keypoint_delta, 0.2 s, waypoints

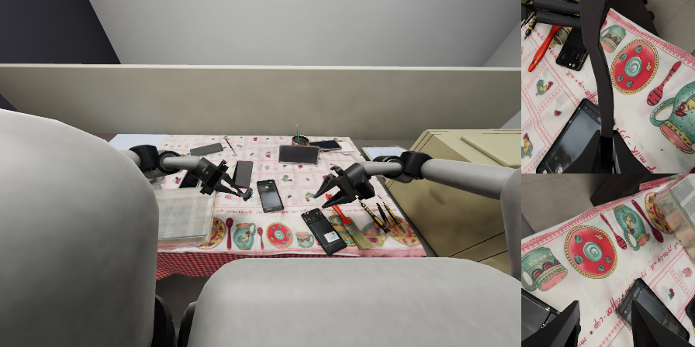R 172 382 280, -76 56 -32, -64 -55 54, 33. L -61 370 297, 79 56 -24, -55 49 -68, 7. Base. Camera 508, 0 70 71, 100 0 0

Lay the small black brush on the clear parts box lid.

R504498503526521501510518495 L493492505486516504481524492 B500500500
